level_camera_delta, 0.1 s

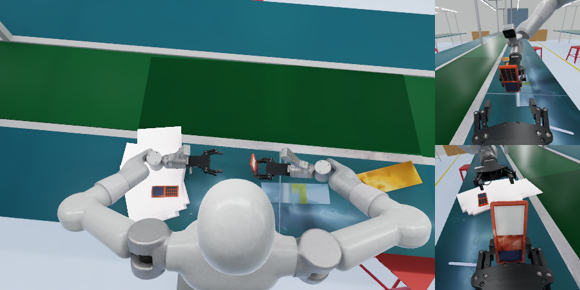R 189 1154 373, -93 32 16, 19 9 98, 52. L 28 1109 383, 100 5 2, 2 -1 -100, 69. Camera 1308, 2 92 38, 100 -2 0

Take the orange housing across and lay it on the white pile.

R468501493505494514485 L507502492500503498501
